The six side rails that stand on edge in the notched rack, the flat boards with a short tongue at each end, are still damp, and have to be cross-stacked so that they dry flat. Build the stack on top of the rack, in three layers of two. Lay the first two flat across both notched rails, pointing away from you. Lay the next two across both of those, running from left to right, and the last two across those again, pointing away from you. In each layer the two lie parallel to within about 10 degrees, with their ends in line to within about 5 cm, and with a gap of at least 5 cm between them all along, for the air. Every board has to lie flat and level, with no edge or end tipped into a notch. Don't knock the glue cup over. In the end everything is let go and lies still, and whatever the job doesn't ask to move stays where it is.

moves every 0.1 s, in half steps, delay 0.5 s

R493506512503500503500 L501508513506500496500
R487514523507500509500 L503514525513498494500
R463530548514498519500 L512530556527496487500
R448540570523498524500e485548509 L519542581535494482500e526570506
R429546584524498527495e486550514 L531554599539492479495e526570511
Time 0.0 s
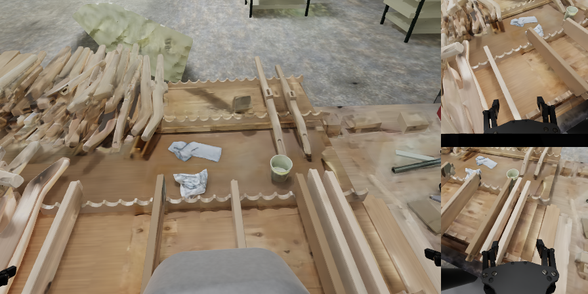C540 R608636332464559572590502544072e617641220 L395637323525559577594502467073e398639209

R425556588521500528495 L535560605539490479495
R410550589520498525494 L549558608535492482493
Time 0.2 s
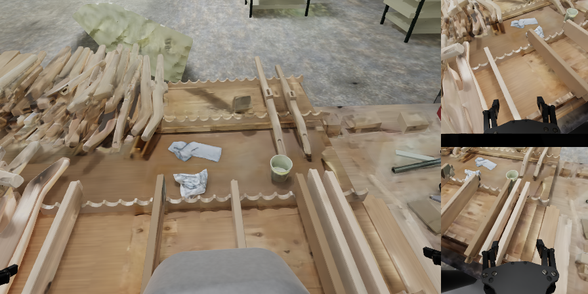C540 R608636334463557573590503543072e616642221 L394638325526557578594502467073e399641209

R406548587518498520500 L553556610529490488500
R400540582514496512495 L564550608521488496494
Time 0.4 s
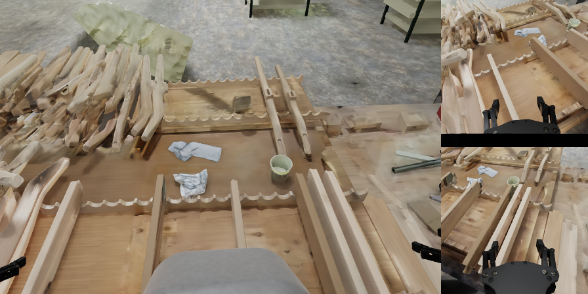C540 R602640342458546578589507544072e615648222 L396642335526543586595501470073e401649210

R397538579509496506500 L574544605514490503500
R389532576505496498494 L585536604505492515494
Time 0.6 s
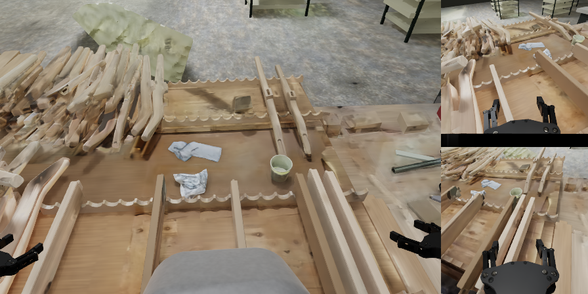C540 R598644349456538581589510544070e614652224 L397646343525532592597500474070e403654211

R385528572504496491500 L588534602499490523500
R379520563503492477494 L594526594491496539494
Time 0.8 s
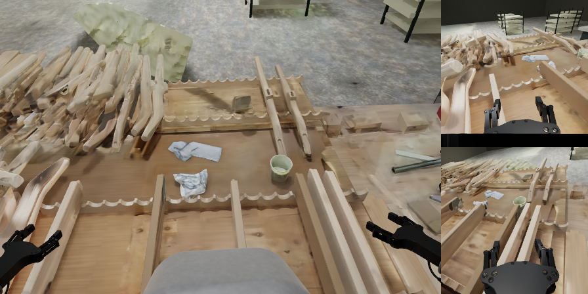C540 R590649359454529584589514544067e614657228 L401652354521519596598498478066e403659215

R377516558501488466500 L592522587483500553495
R380512546502484451494 L575510571483506562494
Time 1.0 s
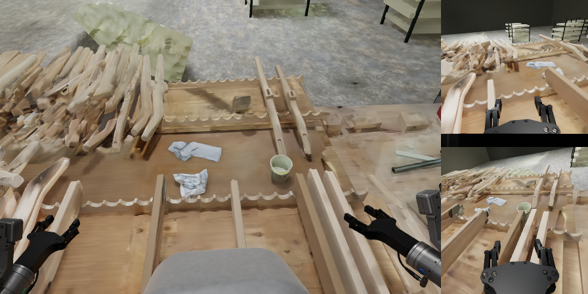C540 R581654367453523585588515545064e615660234 L406657365516512598599500484063e400663221

R387506540504480441500 L565504559482512566500
R409498528506476438495 L549498544483514562495
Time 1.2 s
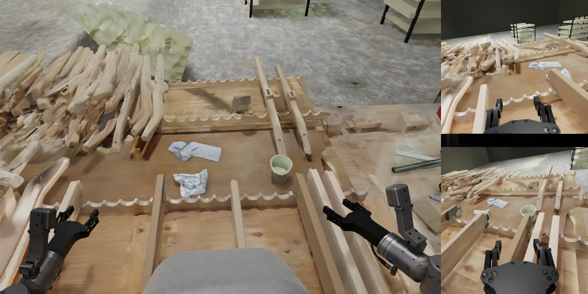C540 R567658377454523586589512545060e620660245 L415662378508513599599509491059e393663235

R421492520508472437500 L543494532482516560500
R439490508510470439495 L533498524482518560500
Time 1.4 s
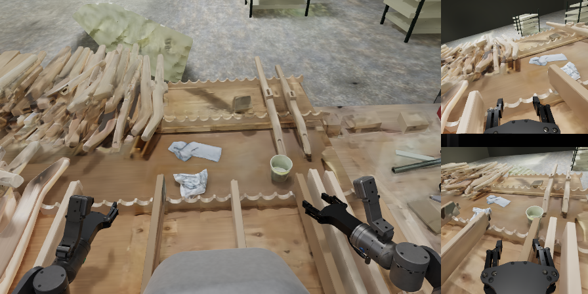C540 R555661384454529584588501547056e624657259 L424666387504522598596526490055e387660250

R451492499508472443500 L531494519483520558500
R464496494509470441500 L521496511482522560500
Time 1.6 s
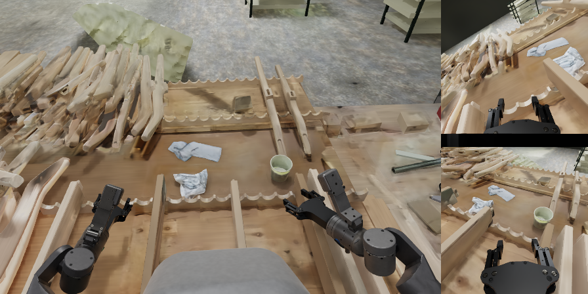C540 R545664387456539581583484553053e625655273 L430668392501530595586548484052e386659263

R468496489509468441500e492412568 L519494508484524560500
R477496487509468441500 L514494503482524560494
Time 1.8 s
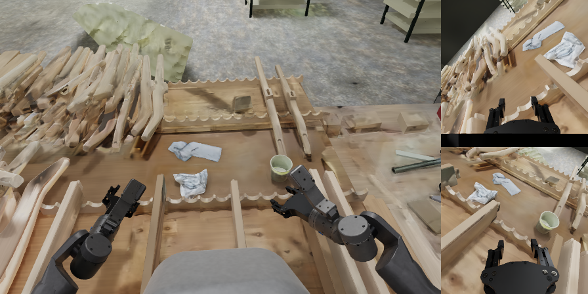C540 R539664388458545579575468558051e624654283 L433669395500535594576561478050e386658271

R480494485509466441500 L513494499482526560494
R482492482508464443494 L513488494483528558494
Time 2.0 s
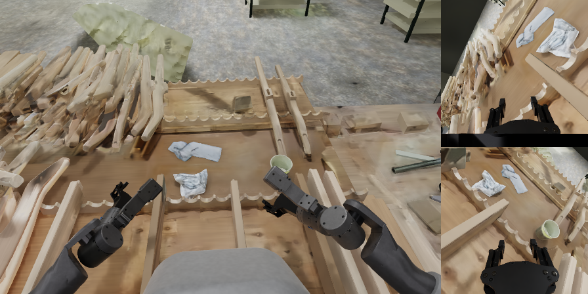C540 R533664389461552576559452564049e621651292 L437669397498541591559574468049e386654279

R482492480507464445494 L517490490482532555500
R485492479509462445495 L517486485483534553500
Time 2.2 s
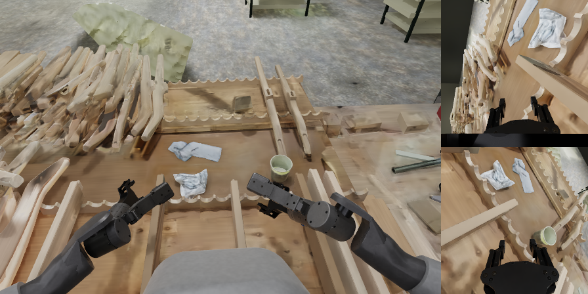C540 R528665387465560572535437570047e620641301 L440670398496548588533584456049e386645286

R486492477507460445500 L515488480483534553500
R485492472507458447500 L517486474482538551500
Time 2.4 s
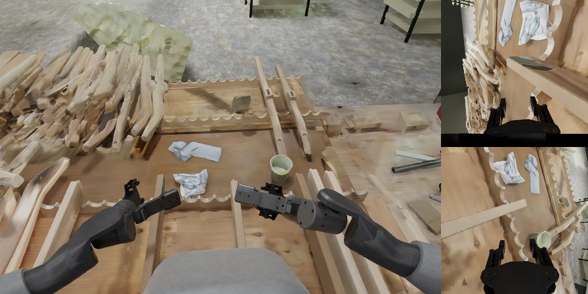C540 R527665385468564570517431571047e619634305 L441670397493552585516585449046e386639290

R485490472506458448500e469440518 L519484469480542548500
R485490468502456451500 L519480463479544546500
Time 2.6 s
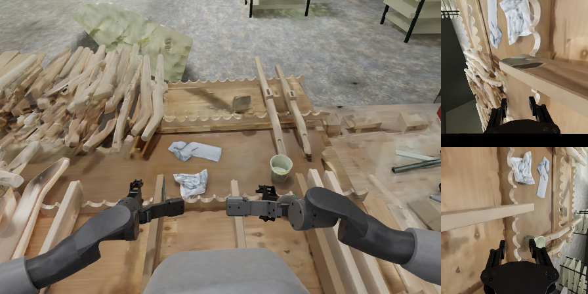C540 R525665382474570567488429569043e617623311 L443670396491557581487580442042e386629294

R481490466500454452500 L519480458478544543500
R483488467500454452500 L519478454478546539500
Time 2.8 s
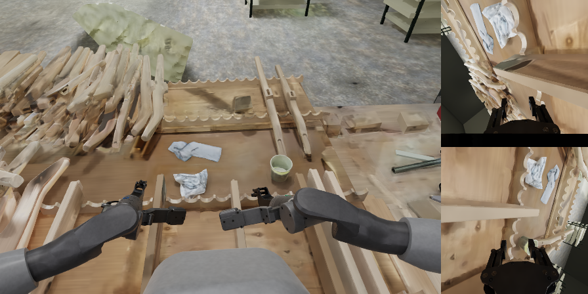C540 R523665380477572565469431566041e614617313 L444669394490560579470574440042e387625295

R482488465497452454500e457430506 L520478450477548536500e499458487
R480488464496452455500e454430501 L520476445476550533500e502452486
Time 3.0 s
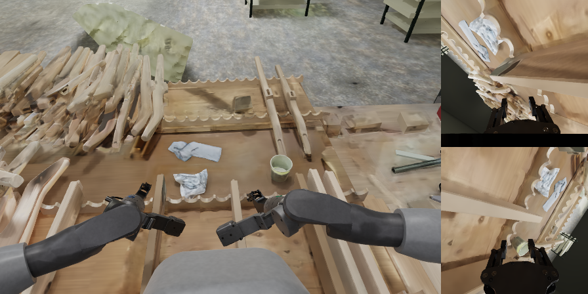C540 R522665377482575564447438558041e611610315 L445669391490565576448561441042e387621295

R481486466496452455500 L519476443474550533500
R482502465492454460500 L519486443475546529500
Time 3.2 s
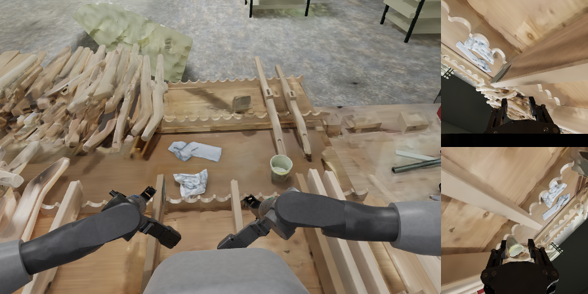C540 R520664372486579560424453544041e607604317 L448667385491571570425542448042e387617295

R481512466493458465500 L519498447478542523500
R489524480496476479500e461464499 L512516470488526514500
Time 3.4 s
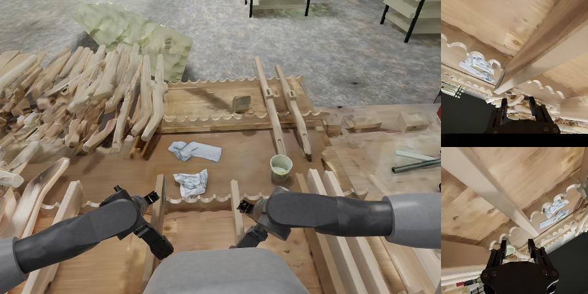C540 R518664369488581557413464533041e604600318 L450667381493575566415531457042e387615294

R496532494499494493500e473466493 L505526493498508506500e505482498
R506520502 L504522495e503482497
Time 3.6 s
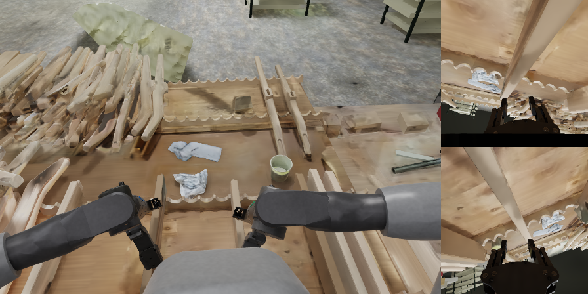C540 R516663365492584554404480517041e599593318 L452665374496581558406516471042e387611292

R504508500 L499504497
hold
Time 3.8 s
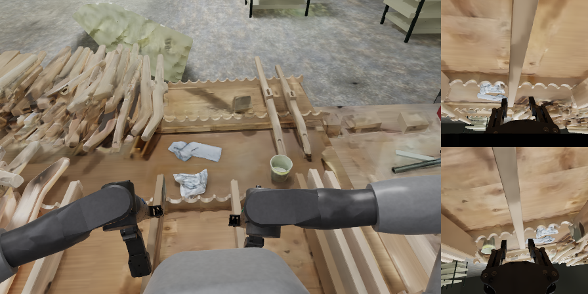C540 R514664360496587549400497497041e594589319 L455665367497587549401502490042e387608292

hold
hold
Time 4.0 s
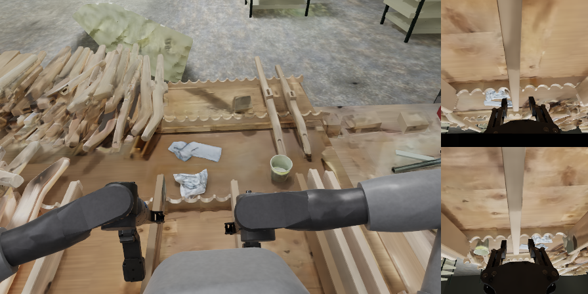C540 R513666359496587548400499494041e592587319 L455666366497587549400500493042e387607292

hold
hold
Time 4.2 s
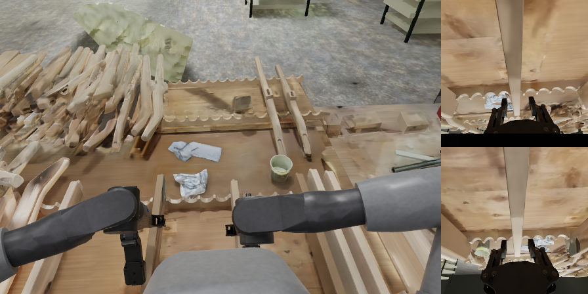C540 R513668359497587549400500494041e591586319 L455668366497588548400500493042e388606292

hold
R498510499 L502510501
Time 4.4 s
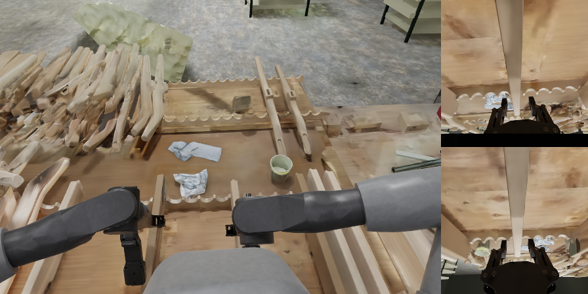C540 R513668359497587549400500494041e590585319 L455668366497587548400500494042e388606292

R498518499 L502520501
R499538497498500499489e480488503 L503540497498502499488
R498552499498500499489e474488505 L503552497498502499488e503496503
R504542500499500497489 L500546494498502499489e505488504
R503530499501500498494 L497530497499500502495
R499518497500500500471 L498516499499500502471
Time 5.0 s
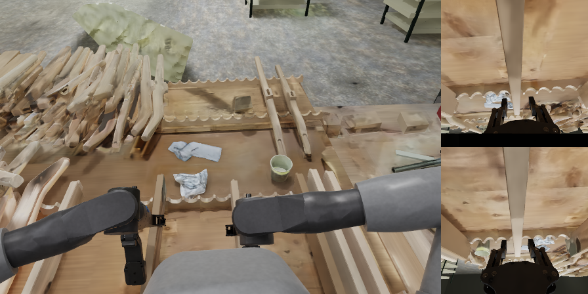C540 R513669360497587549400500494041e590585319 L455669366497587549400500493042e388606292

R500512496498500499473e485482494 L503510499497500501473
R501504498498500499480e485476490 L501504498498500499480
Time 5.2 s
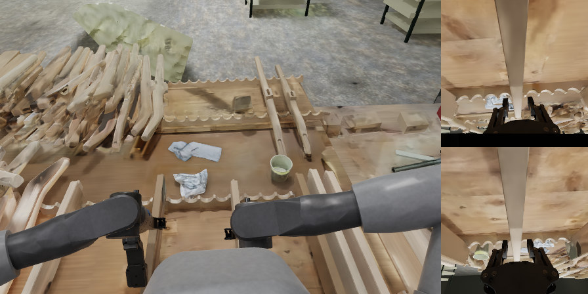C540 R512673360496587549400499494034e588585320 L456673366497587549400500494035e388606293

R501502498500500500480 L499502497498500499480e505480498
R501472498500500500480 L499472497498500499480e505468489
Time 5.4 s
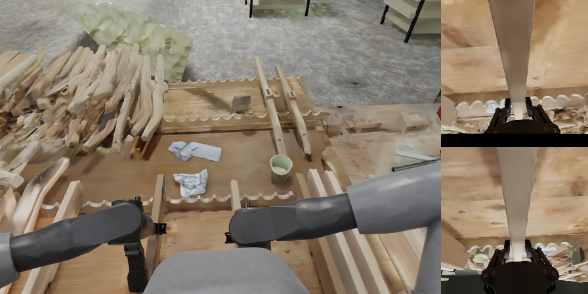C540 R513677360497587549400500495027e587585320 L455677366497587549400500494028e388605293

R501442498 L499442497
R491434511501500513490 L493436508505502489490
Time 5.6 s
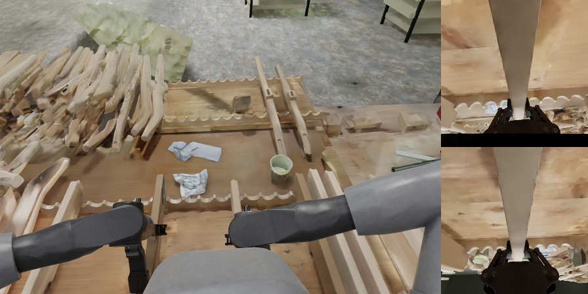C540 R513678360497587549400500494021e586584320 L456678366497587549400500495021e389605293

R485446522502500527490e551496471 L491446511507504477490
R483476526499498545490e584534474 L483476504505506457490
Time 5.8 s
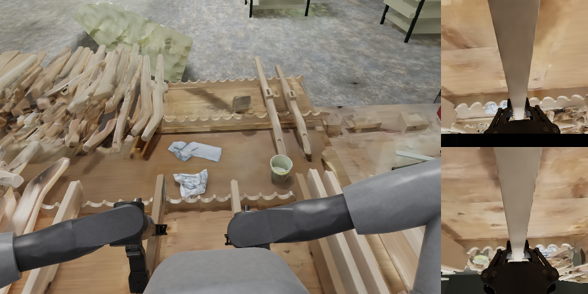C540 R513678360497587549400500494021e585582319 L456678366497587549400500495021e389604293

R483496532498496559490 L481494503505508439490
R489514528493496564490 L477506499503504434490
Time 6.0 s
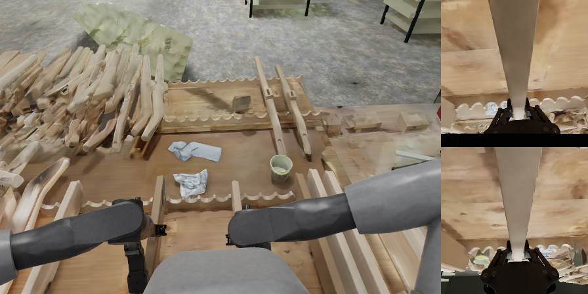C540 R514676359498588547400500494021e586581318 L456676365498588547400500495021e389602292

R492518520492496563490 L484508498501502434490
R496516516491498565490e587608460 L489506500499498433490
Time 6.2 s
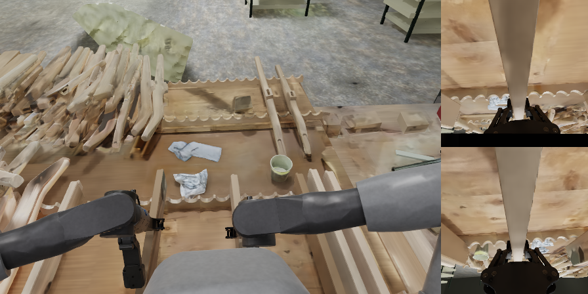C540 R512669360489587547401491494021e592581315 L455669365506588548400508497021e385604285

R498512514491498565490e572606456 L488504502497494434490
R498506514491504565490 L488506504497492434490
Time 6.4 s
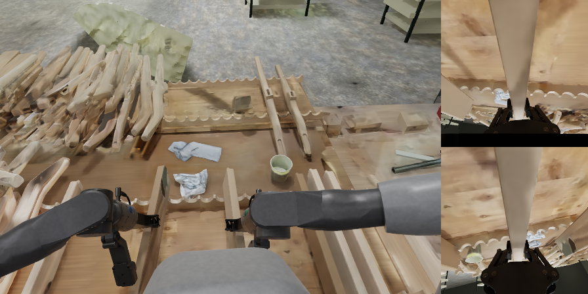C540 R509668364469583547405470491021e602587312 L455667365527583549404529502021e381612275

R498502516491510565490 L486508507496490436490
R498528514492510551490 L484540508494488450490
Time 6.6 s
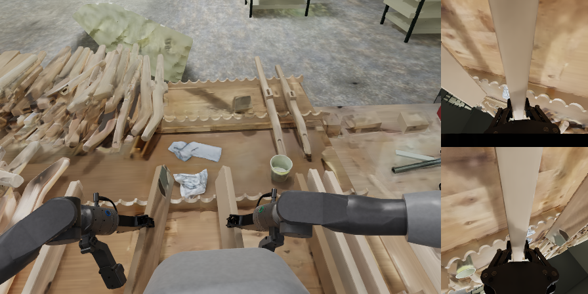C540 R507669366449574544415448490021e612596308 L454668365547573549414552505021e378619266

R503560510495510535490 L485568509495490464490
R501560503496506516490e496544509 L493566501494496483490
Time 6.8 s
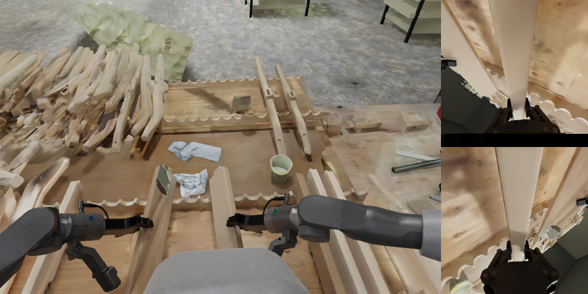C540 R506670367436565541426434490021e618603305 L454668365559564549425566504021e377623261

R499546497e497532507 L499548497
R497512503 L502516501
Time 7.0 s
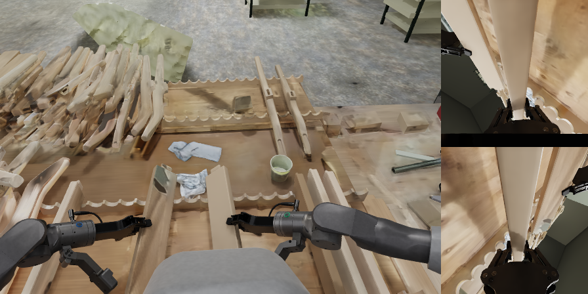C540 R505669368423549541444417493021e622612302 L454668365572548550444583502021e377625258

R497496503
R497494503 L501496503
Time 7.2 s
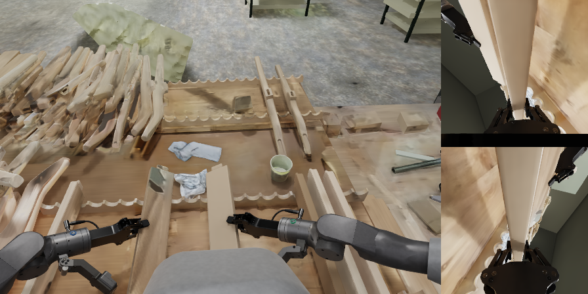C540 R505674370417533544461408496021e623618302 L452674367578533553461592499021e377625259

R497494503 L501494503
R498494504 L501494503
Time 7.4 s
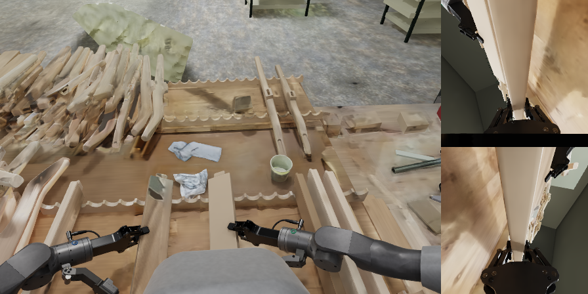C540 R506679369417534544462408498021e623620302 L451679367578534553462592497021e377625260

R498494504 L499496502
R497494503 L499496502
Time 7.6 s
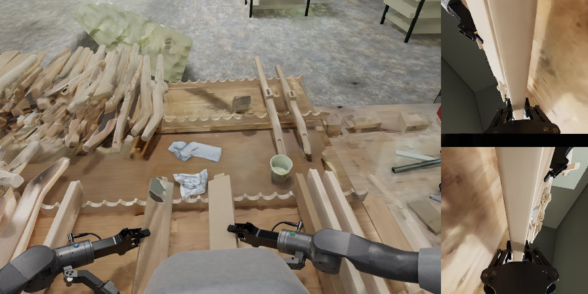C540 R506680369417534544462408498021e623622303 L452680366578534553462592497021e377625261

R497494501
hold
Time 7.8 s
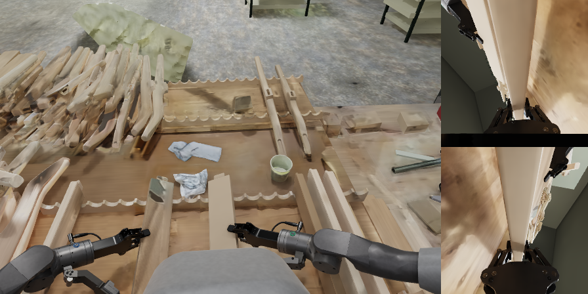C540 R506680369417534544462408498021e623622303 L452680366578534553462592497021e377625261

hold
hold
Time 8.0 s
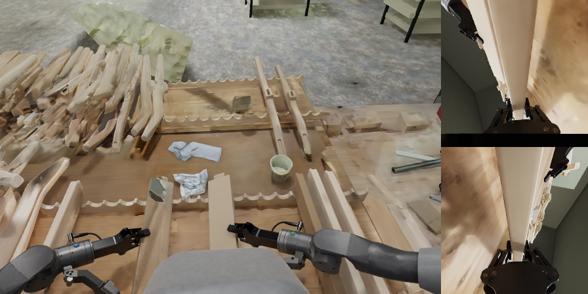C540 R506680369417533544462407498021e623622303 L452680367578533553462593497021e377625261

R500504500500500500516 L500506500500500500516
R500510500500500500516 L500510500500500500516
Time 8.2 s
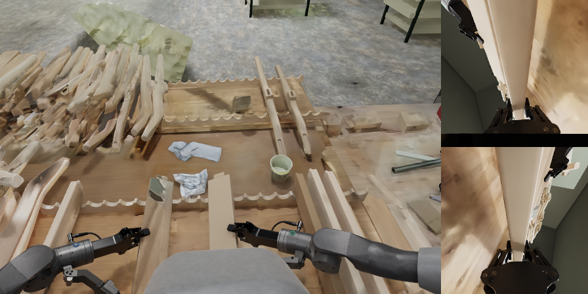C540 R505680370416533544462407498021e623622303 L451680367578533553462593497021e377625261

R500514500500500500529 L500514500500500500530
R503518499498500499518 L499520497499500502519
R503520499499500497531 L497520497499500502531
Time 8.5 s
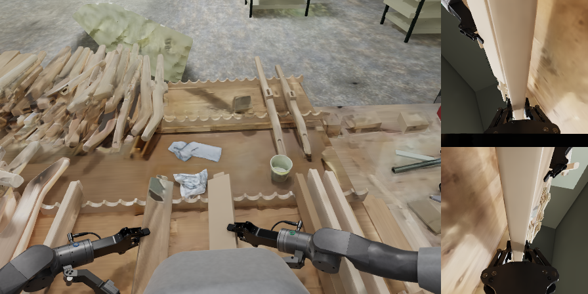C540 R505680370416533544462407498021e623622303 L451680367578533553462593497021e377625261

R503520497499500497522 L497518497499500502523
R512516496498500495513 L480514496498500510514
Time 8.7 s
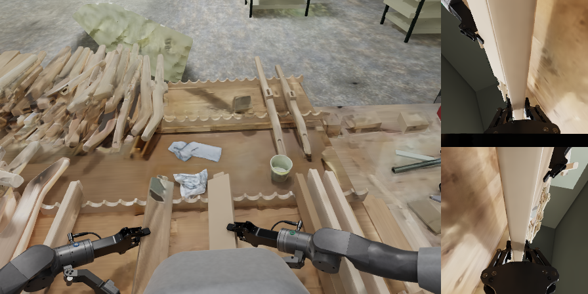C540 R505680370416532544463407498034e622622303 L452679367578532553463593498033e377624262

R522512498499500491500 L463512496498500516500
R530510499499500487500 L433492479503496514500
